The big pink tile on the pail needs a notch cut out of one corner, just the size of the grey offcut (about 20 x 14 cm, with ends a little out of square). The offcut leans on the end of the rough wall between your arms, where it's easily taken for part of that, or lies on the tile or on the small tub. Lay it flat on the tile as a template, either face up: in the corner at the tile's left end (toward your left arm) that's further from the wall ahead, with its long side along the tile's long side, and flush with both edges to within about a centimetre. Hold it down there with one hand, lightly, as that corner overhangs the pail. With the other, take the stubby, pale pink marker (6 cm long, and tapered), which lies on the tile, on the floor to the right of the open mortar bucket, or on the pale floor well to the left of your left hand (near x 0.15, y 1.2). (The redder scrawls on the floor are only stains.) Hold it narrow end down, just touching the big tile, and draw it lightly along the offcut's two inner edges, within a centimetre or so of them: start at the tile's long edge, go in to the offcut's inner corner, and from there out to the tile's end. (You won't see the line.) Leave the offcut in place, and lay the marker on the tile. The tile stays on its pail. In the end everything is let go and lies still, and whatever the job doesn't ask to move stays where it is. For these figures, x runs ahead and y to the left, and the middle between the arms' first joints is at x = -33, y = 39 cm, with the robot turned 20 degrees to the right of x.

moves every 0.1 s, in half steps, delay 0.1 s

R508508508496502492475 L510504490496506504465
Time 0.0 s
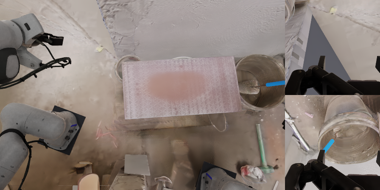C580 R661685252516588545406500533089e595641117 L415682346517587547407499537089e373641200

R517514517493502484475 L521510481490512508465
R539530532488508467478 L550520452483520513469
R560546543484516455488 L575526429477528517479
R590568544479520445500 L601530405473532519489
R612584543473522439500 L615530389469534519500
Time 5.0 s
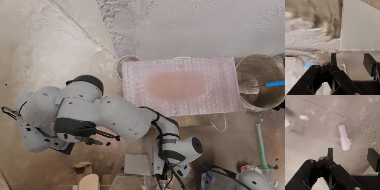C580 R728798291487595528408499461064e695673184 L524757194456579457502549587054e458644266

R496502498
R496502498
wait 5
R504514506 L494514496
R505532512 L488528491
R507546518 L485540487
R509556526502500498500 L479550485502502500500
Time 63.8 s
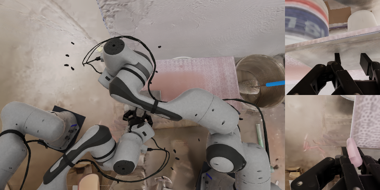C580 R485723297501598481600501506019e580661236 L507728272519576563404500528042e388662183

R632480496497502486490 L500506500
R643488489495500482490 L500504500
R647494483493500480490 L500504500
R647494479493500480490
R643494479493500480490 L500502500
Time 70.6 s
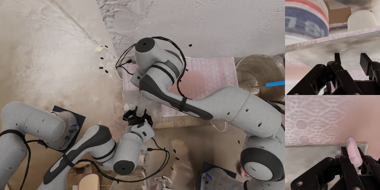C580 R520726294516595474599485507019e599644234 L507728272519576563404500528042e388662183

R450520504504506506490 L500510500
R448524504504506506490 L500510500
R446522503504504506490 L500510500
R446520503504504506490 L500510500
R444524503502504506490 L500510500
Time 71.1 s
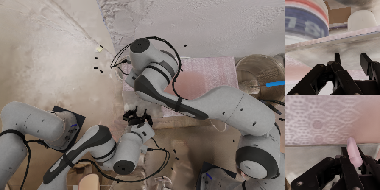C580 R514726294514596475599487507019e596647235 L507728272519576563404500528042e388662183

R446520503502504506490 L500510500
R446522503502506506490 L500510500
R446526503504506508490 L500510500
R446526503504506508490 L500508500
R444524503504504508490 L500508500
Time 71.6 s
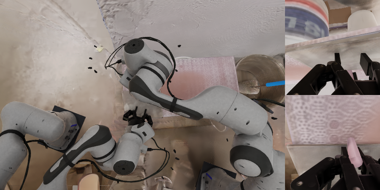C580 R508726294512596476599490507019e593649236 L507728272519576563404500528042e388662183

R442522503502504508490e468526504 L500506500
R434526503504504508490 L500506500
R436520503502504508490 L500508500
R438518501502506508490 L500508500
R440516501500506508490 L500506500
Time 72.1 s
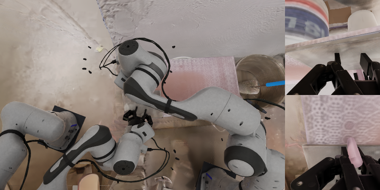C580 R501727294510597477599491508019e589652236 L507728272519576563404500529042e388662183

R444520501500506508490 L500506500
R444514501500506508490 L500506500
R442510503500506508490e468530502 L500506500
R434510503502506510490 L500504500
R438512501502506508490
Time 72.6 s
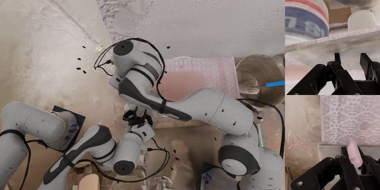C580 R494727293507597478600494508019e584655236 L507728272519576563404500529042e388662183

R444516501502506508490 L500502500
R450518504502506508490
R454522504500506508490
R458524504500506506490
R460524504500506506490 L500500500
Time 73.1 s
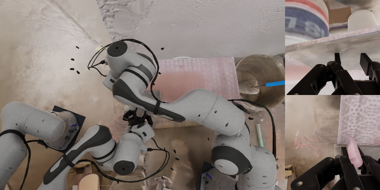C580 R488727293505597478600497508019e580658236 L507728272519575563404500529042e388662183

R460520502500506506490 L500502500
R460520502502506506490
R462518500502506504490e476526499 L500500500
R462518502502506504490
R470518503502506504490
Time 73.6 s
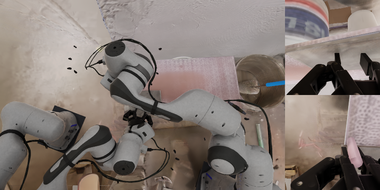C580 R484727293503598478600499507019e578660235 L507728272519575563404500529042e388662183

R478520503500506502490 L500498500
R484522503 L500496500
R486520503 L500496500
R488520503 L500496500
R488520503 L500496500
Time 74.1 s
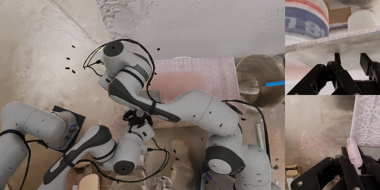C580 R483727293502597478600499507019e576662235 L507728272519576563404500529042e388662183

R488520503
R488518503
R490518504 L500498500
R500500500500500500490
hold
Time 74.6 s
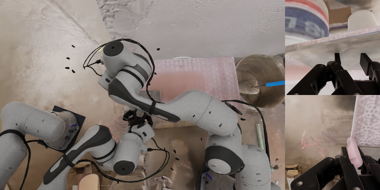C580 R483727293502597478600499507019e576662235 L507728272519576563404500528042e388662183

L500500500
hold
L500502500
hold
L500504500
L500504500
L500506500
L500506500
L500506500
L500508500
L500508500
L500508500
R500482500 L500508500
R500464500 L500508500
R504450504502500500490 L500508500
R506440508506500500490 L500508500
R528440533518502501490 L500488500
R555440557528502499490 L500470500
R588444582542504498490 L492446494
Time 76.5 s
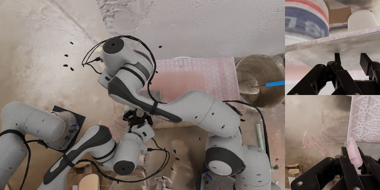C580 R485719296501598482600500506019e579658234 L507728272519576563404500528042e386662183

R616452596550506496490 L485424485
R636464592558506493490 L469402471
R648476581563508489490 L456388460506504502500
R653490559569508487490 L446380453508504502500
R658500541573510487490 L440378451510504502500
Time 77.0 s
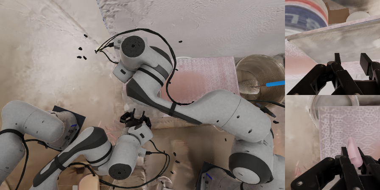C580 R502712317501599516600498503019e594642229 L503716267518578560404502528042e379662185

R665510516575508489490 L444388459510502500500
R674516498577506490490 L450400462510502500500
R679520472572504493490 L457416474510500500500
R681522450566500497490 L463428484510500500500
R669522430556496503490 L474444495510500500500
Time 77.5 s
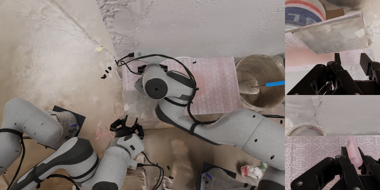C580 R525715323504581559600493502019e605625212 L495703259519578560404501529042e368665186

R658520419546494506490 L482456499510500500500
R638516416536494510490 L486466503508500500500
R620514418525492513490 L488468503508500502500
R598510426519494513490 L488470503508500502500
R583508438513494513490 L488470503508500502500
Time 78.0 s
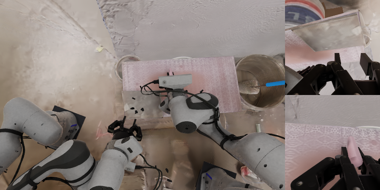C580 R546721313496564577599494510019e608617194 L494701259519577561404501529042e367666186

R564506449509496512490 L492474502506500500500
R552506456507498512490 L494482502
R542506466505500512490 L496490500
R535508472504502510490 L498498502
R527512477502504508490 L498502500
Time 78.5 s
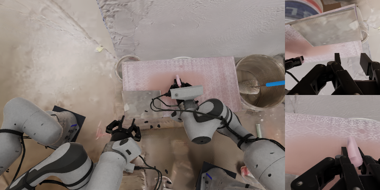C580 R552724307490558581599497515019e608616188 L493697259519575563404500528042e366668186

R523516483502504508490 L500502500
R519516487500506506490
R516518491500506506490
R514514493500506506490
R512510495500506506490
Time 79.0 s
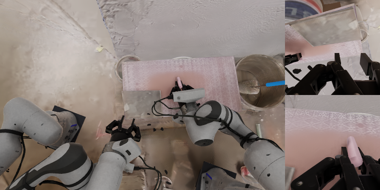C580 R554726306489558581599498515019e608616188 L493697259519575563404500528042e366668186

R510506494500506506538
R510502494500506506538
R510500494500506504537
R510500494500506504529
R510500494500504504520
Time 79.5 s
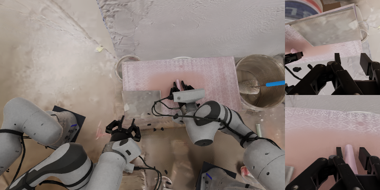C580 R554727306489558581599499514045e608616189 L493697259519575563404500528042e366668186

R510500494500504502511
R508496496
R504494498
R502494498
R500494498
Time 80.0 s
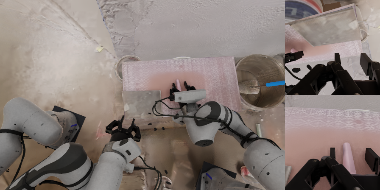C580 R555728305490558581599500513057e608616188 L493697259519575563404500528042e366668186

hold
hold
hold
hold
hold
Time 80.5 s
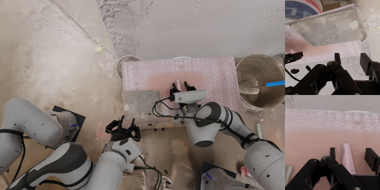C580 R555727305490557581599500513057e608616187 L493698259519575563404500528042e366668186

hold
hold
hold
R500484494
R503466488
R507444480
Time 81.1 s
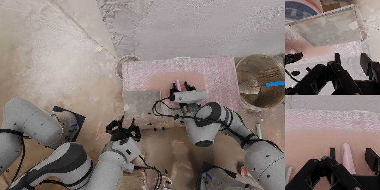C580 R555726305490557581599501511057e608615185 L493698259518576563404500528042e366668186

R513430471
R530414461
R546406454
R556406451
R560408451
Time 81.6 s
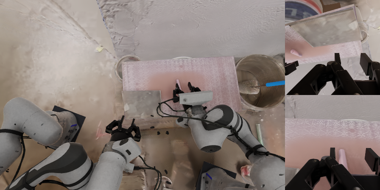C580 R558712300489558581599502512057e606615171 L493698259519576563404500529042e366668186

R554426456
R546444464e464520410
R531470475e475516445
R519488485
R512500491
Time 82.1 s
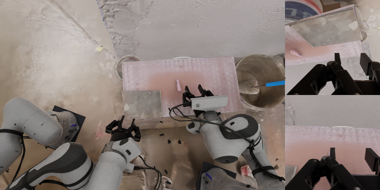C580 R565701295491556582599501511057e603617156 L493698259519576563404500529042e366668186

R508504496
R506504500496496498500
R506504500496496500500
R504502502
hold
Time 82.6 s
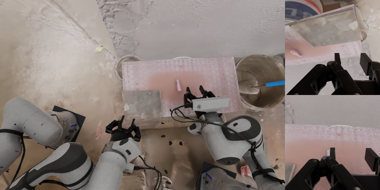C580 R566701294490557581599500512057e602618155 L493698259519576563404500529042e366668186

hold
hold
hold
hold
hold
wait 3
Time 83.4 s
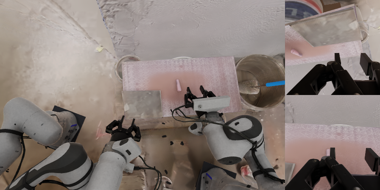C580 R566701294490558581599500512057e602618155 L493698259519575563404500529042e366668186

hold
hold
hold
hold
hold
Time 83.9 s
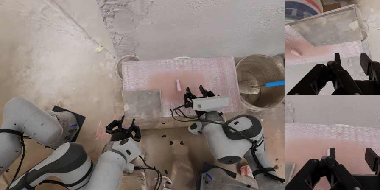C580 R566702295489558581599500513057e602617155 L493698259519575563404500529042e366668186

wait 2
L497498524
L496496546
L493494566
L490492576
L493490572
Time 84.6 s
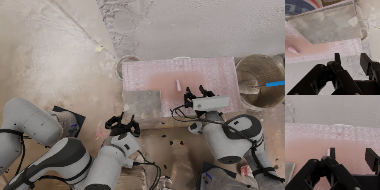C580 R566702295489558581599500513057e602617155 L492697266520576562404502528042e367667186

L495490564
L498490542
L499492526504502504500
L499492514504502504500
L500492510504502504500
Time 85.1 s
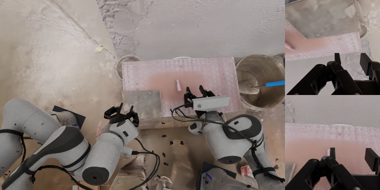C580 R566702295489558581599500513057e602617155 L492697273520576562404502528042e369665186

L500492508504502504500
L500492508504502504500
L500492508
L500494508
L500494504
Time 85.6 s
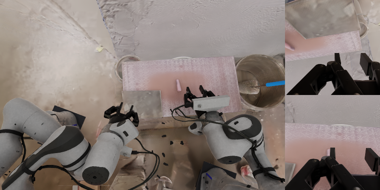C580 R566702295489558581599500513057e602617155 L491696273519576562404501529042e369665186

L502496502
hold
L502498498
L502498496
hold
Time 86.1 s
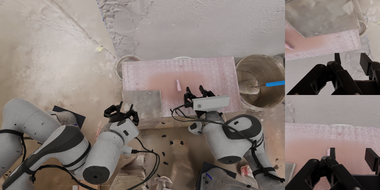C580 R566702295489558581599500513057e602617155 L491696274519575563404500529042e369665186

hold
hold
hold
hold
hold
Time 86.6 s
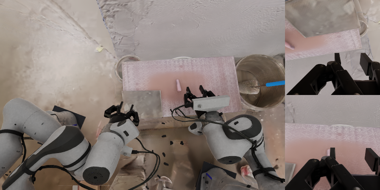C580 R566701295489558581599500513057e602617155 L492696274519575563404500529042e369665186

hold
hold
hold
hold
hold
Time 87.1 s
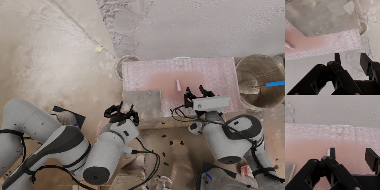C580 R566701295489558581599500513057e602617155 L492696274519575563404500529042e369665186

done
